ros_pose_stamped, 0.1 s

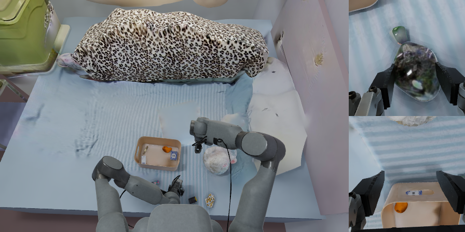R 505 -106 188, -1 3 -100, -100 9 1, 66. L 301 3 15, 39 -10 -91, -25 -97 0, 47. Camera 49 10 1413, 48 2 -88, 4 -100 0
right_pose: {position: {x: 0.5046, y: -0.1063, z: 0.1884}, orientation: {x: -0.675, y: 0.738, z: 0.015, w: 0.010}}
right_gripper: {position: 0.0662}
left_pose: {position: {x: 0.3010, y: 0.0032, z: 0.0152}, orientation: {x: 0.970, y: -0.125, z: 0.206, w: 0.027}}
left_gripper: {position: 0.0471}

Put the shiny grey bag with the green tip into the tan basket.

right_pose: {position: {x: 0.5060, y: -0.1148, z: 0.1874}, orientation: {x: -0.681, y: 0.732, z: 0.012, w: 0.013}}
right_gripper: {position: 0.0671}
left_pose: {position: {x: 0.2979, y: 0.0050, z: 0.0245}, orientation: {x: 0.970, y: -0.125, z: 0.206, w: 0.027}}
left_gripper: {position: 0.0300}
